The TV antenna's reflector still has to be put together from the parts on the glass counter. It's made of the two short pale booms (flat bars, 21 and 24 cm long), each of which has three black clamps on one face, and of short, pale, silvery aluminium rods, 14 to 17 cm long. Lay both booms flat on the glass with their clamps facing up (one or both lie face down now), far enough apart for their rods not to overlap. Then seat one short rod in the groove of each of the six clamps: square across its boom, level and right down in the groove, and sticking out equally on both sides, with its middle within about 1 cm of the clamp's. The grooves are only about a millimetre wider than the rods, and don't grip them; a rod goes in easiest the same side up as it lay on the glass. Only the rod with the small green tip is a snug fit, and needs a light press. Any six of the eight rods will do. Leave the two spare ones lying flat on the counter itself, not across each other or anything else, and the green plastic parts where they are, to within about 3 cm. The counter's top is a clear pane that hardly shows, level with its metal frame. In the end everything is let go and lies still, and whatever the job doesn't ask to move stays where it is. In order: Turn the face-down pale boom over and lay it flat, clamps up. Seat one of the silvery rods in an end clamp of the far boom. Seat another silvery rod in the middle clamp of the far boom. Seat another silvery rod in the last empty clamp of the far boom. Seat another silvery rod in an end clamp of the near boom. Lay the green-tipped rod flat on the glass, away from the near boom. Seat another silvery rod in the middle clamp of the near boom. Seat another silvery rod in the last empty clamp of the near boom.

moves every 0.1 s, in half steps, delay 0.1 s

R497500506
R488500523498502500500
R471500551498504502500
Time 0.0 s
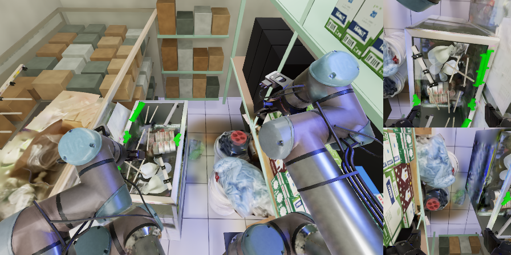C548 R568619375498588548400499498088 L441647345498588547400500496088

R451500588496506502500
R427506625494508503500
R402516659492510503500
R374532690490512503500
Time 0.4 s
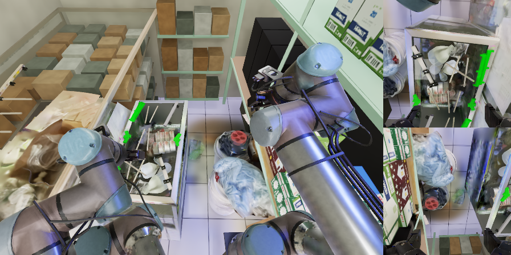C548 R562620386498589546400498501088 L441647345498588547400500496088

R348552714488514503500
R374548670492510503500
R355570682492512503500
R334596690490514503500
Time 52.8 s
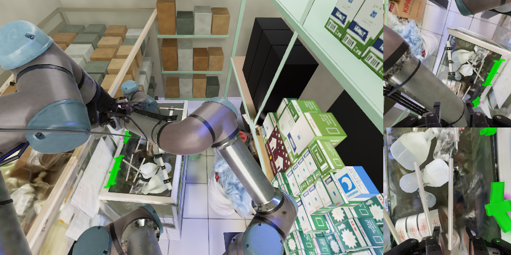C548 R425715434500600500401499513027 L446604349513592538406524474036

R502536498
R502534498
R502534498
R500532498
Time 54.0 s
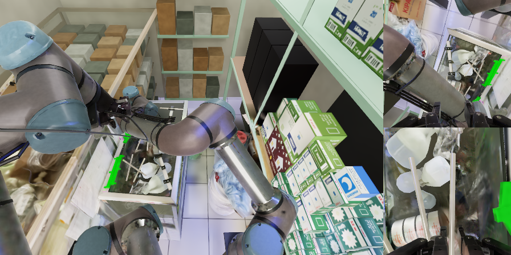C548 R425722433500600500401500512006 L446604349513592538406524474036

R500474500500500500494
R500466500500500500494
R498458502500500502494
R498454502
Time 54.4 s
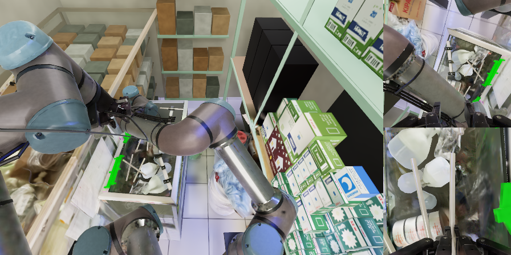C548 R426721433501600500401501512006 L446604349513592538406524474036

R498454502
R498454502
R498462504
R500472504
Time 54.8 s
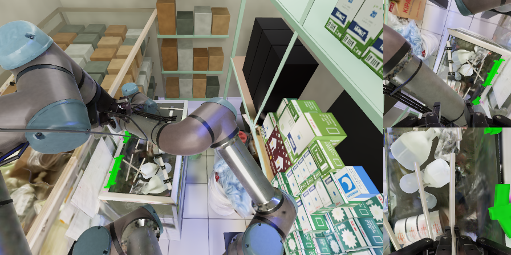C548 R425716433500600500401500511006 L446604349513592538406524474036

R500478504
R500484504
R500486504
R500488502
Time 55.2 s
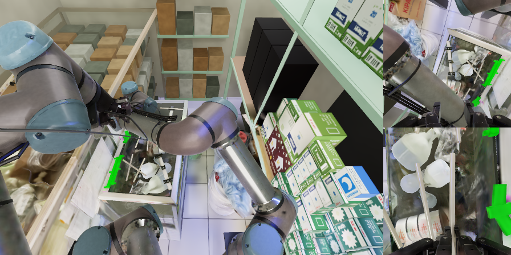C548 R425715433500600500401500511006 L446604349513592538406524474036

R500490502
R500492502
R500496502
hold
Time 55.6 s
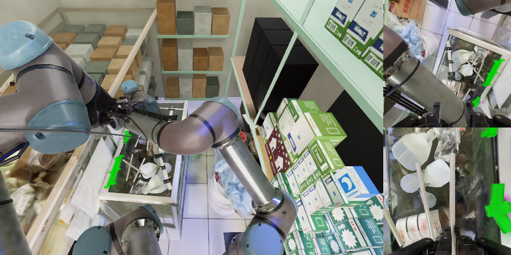C548 R425713433500600500401500511006 L446604349513592538406524474036

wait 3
R504502500500504498494
R511502509500512498494
R524502521500524498494
R541504534500538500494
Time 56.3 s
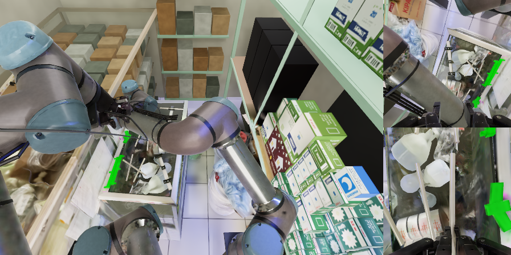C548 R426713434500600500401500514006 L446604349513592538406524474036

R557504548500554500494
R574506560500568500494
R588506569500582500494
R601508575500592500494
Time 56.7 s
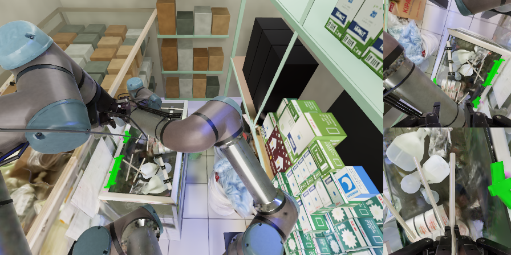C548 R433713440500600500407500537006 L446604349513592538406524474036

R611508580500600500494
R620508582500606500494
R626508583498610500494
R628510581498610500494
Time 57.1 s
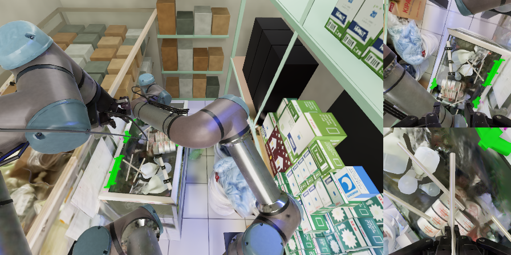C548 R445713449500600500427499568006 L446604349513592538406524474036

R629508577498608500494
R624508571498604500494
R618508564500598500494
R607508555500588500494
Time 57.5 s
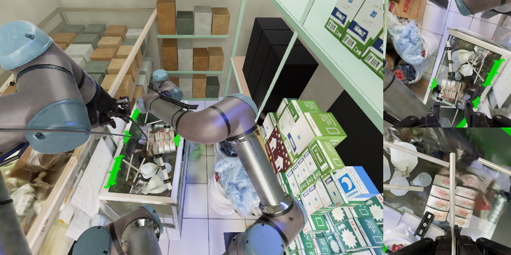C548 R462713459500600500469500595006 L446604349513592538406524474036

R594506548500576500494
R577508538500562498494
R558508526498546498494
R537508516498530498494
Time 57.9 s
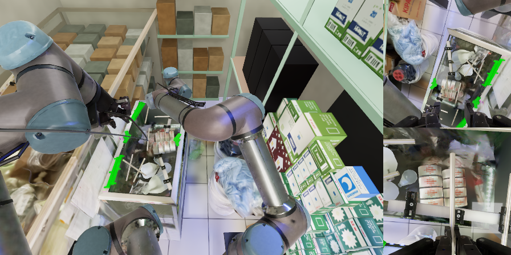C548 R472714465500600500500500600006 L446604349513592538406524474036

R521506508500518500494
R512506505500508500494
R506504503
R504506500
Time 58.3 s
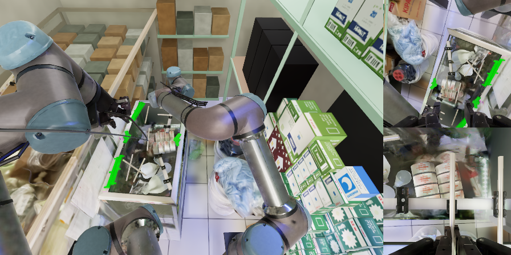C548 R475714466500600500507500600006 L446604349513592538406524474036

R502504498
R502504498
R502504498
hold
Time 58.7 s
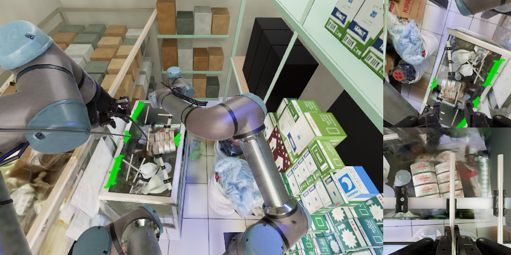C548 R475714466500600500507500600006 L446604349513592538406524474036

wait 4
R498502502
R498504502
R498506502
R498508502
R498506502
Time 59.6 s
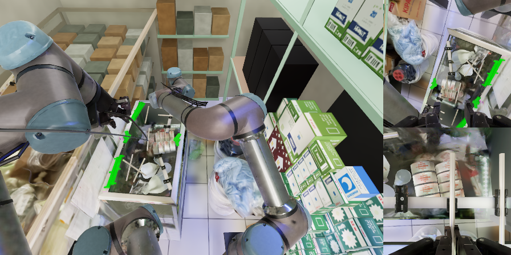C548 R475715466500600500507500600006 L446604349513592538406524474036

R498506502
R498508500
R498508500
R498508500
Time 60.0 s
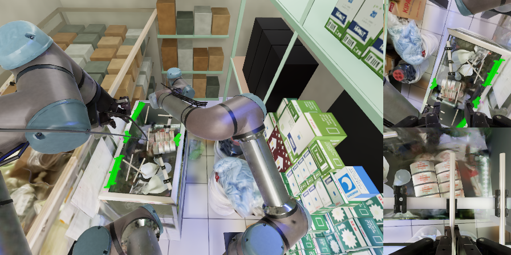C548 R475715466500600500507500600006 L446604349513592538406524474036

R498510500
R498510500
R498510500
R500508500
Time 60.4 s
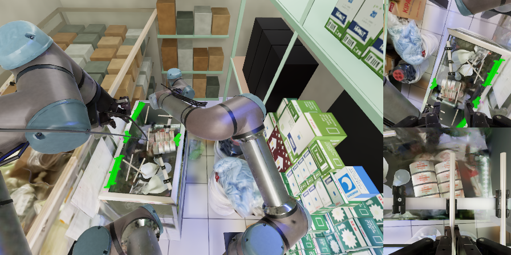C548 R475716466500600500507500600006 L446604349513592538406524474036

R500506498
R500504498
hold
hold
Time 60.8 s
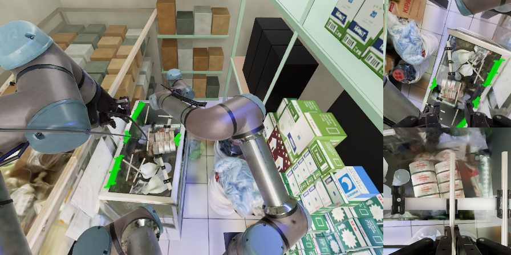C548 R475717466500600500507500600006 L446604349513592538406524474036

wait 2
R498502500
R498504500
R498506500
R498506500
R500506500
R500504500
R500504500500500500530
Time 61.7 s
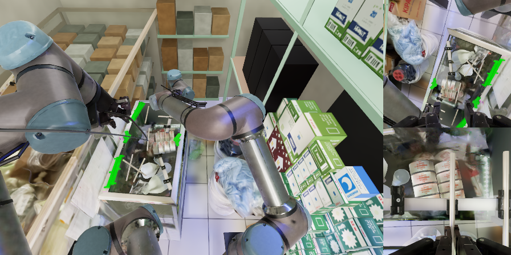C548 R475718466500600500507500600006 L446604349513592538406524474036

R500502500500500500530
R500498500500500500530
R500494500500500500530
R502484500500500500517
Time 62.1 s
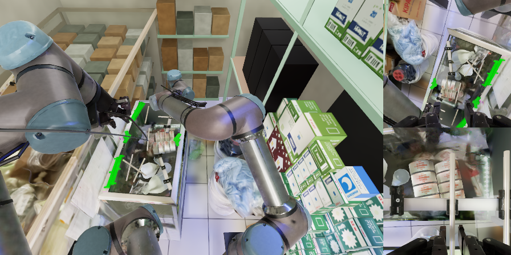C548 R475718466500600500507500600035 L446604349513592538406524474036

R504472500
R506462501
R506450503
R506458503
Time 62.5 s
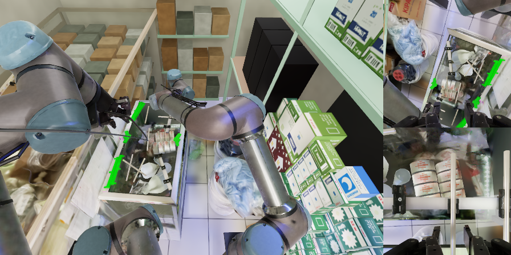C548 R475716466500600500507500600036 L446604349513592538406524474036

R506468503
R504478502
R502484502
R502488502
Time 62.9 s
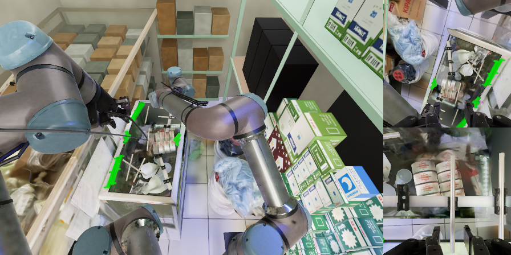C548 R476713466500600500507500600036 L446604349513592538406524474036

R502490502
R502494502
R500496502
hold
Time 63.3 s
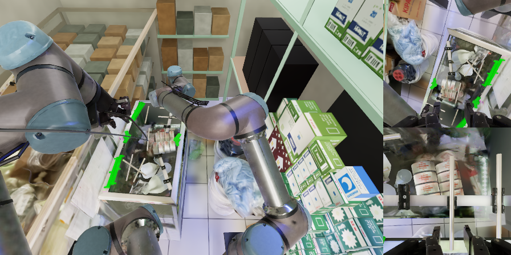C548 R476712466500600500507500600036 L446604349513592538406524474036

hold
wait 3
R498504498498498500500
R492504495498490500500
R481504490498480500500
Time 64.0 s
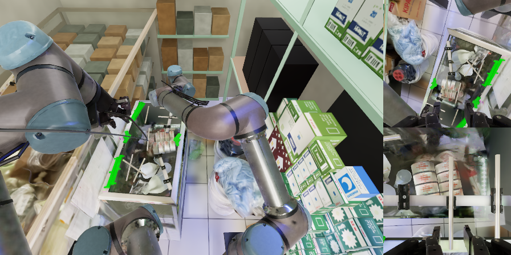C548 R476711466500600500506500600036 L446604349513592538406524474036

R470506483500466500500
R454506475500452500500
R443506468500438500500
R434506459500426500500
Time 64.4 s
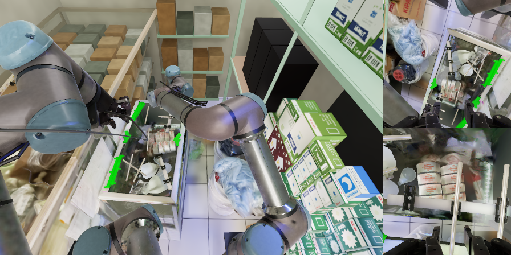C548 R472712464500600500491500600036 L446604349513592538406524474036

R424504454500416500500
R417502449500408500500
R411502445500400500500
R408502440500396500500
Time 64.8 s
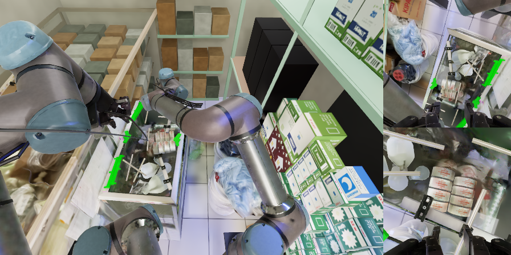C548 R463713459500600500457500590036 L446604349513592538406524474036

R406502436500392500500
R406502434500390500500
R406502432500390500500
R410502433500392500500
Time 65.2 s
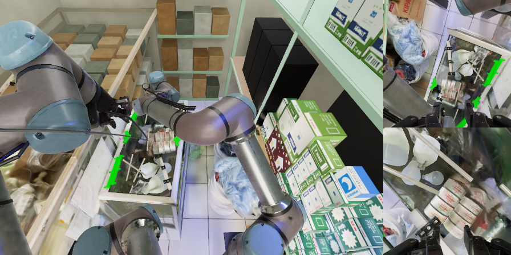C548 R452713451500600500422500562036 L446604349513592538406524474036

R414502433500396500500
R420502436500402500500
R428502440500410500500
R435502445500420500500
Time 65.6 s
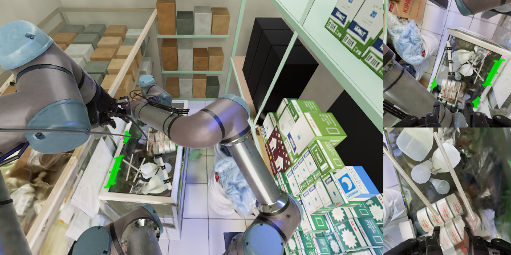C548 R442714444501600500403501524036 L446604349513592538406524474036

R447502452500432502500
R456500461500446502500
R469500471500460502500
R480498480500474500500
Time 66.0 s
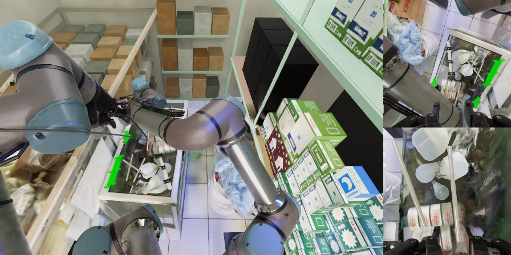C548 R435714438500600500400500497036 L446604349513592538406524474036

R487498489500486500500
R493498493500492500500
R496498496
hold
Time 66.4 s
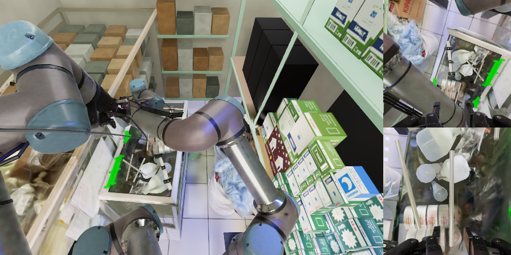C548 R434714437500600500400500490036 L446604349513592538406524474036

hold
hold
hold
hold
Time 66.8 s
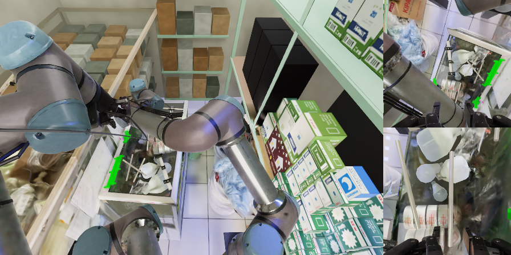C548 R434714437500600500401500490036 L446604349513592538406524474036

hold
hold
R502512500500500500490
R500520500500500500490
R500530502500500500490
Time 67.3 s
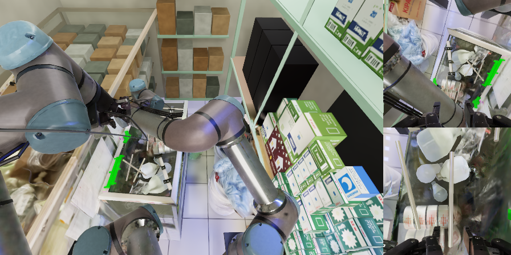C548 R434714437500600500401500490036 L446604349513592538406524474036

R500538500
R502534500
R502534500
R502534500
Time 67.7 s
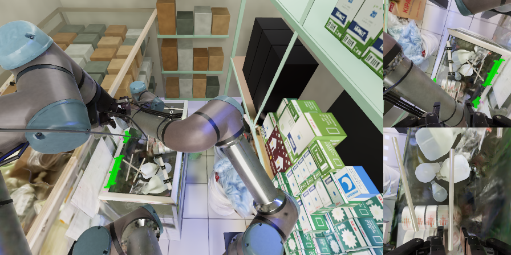C548 R434717437500600500401500490026 L446604349513592538406524474036

R502532500
R502524500
R502518500
R502512500
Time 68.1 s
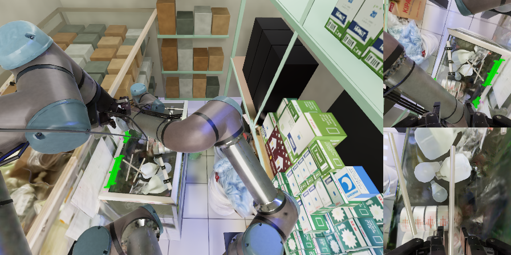C548 R434720437500600500401500490026 L446604349513592538406524474036

R500510500
R500508500
R500506500
R500504500
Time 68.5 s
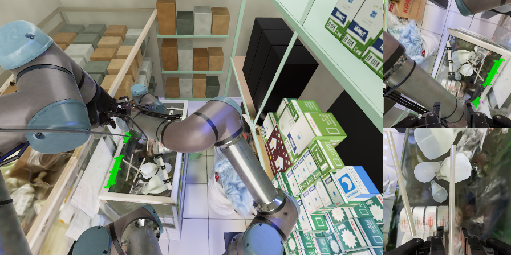C548 R434721437500600500401500490026 L446604349513592538406524474036

hold
hold
R500498502502500500492
R500498502502500500492
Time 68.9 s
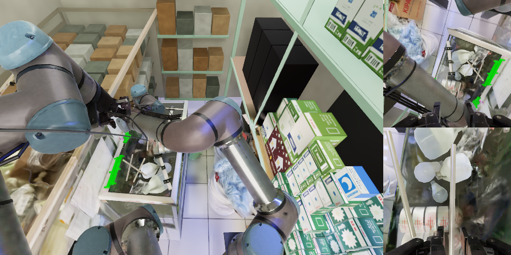C548 R434722437500600500401500490026 L446604349513592538406524474036

R500498502502500500492
hold
hold
R498496498
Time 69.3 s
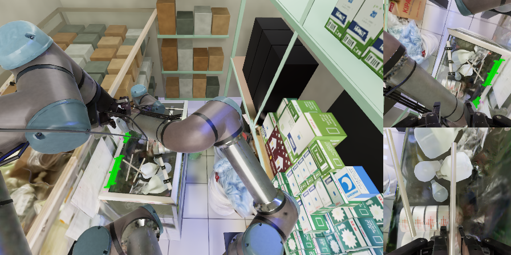C548 R434722437500600500401500490018 L446604349513592538406524474036

R498496498
hold
hold
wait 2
R502500500498500500482
